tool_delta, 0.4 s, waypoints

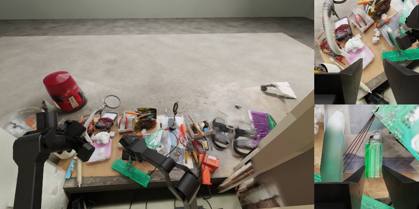R -88 799 355, 2 94 34, 100 0 -5, 25. L -315 558 314, 19 83 53, 85 14 -52, 33. Camera 858, 0 72 70, 100 0 0

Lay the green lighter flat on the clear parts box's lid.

R501500498500500500511 L500500500500500500501
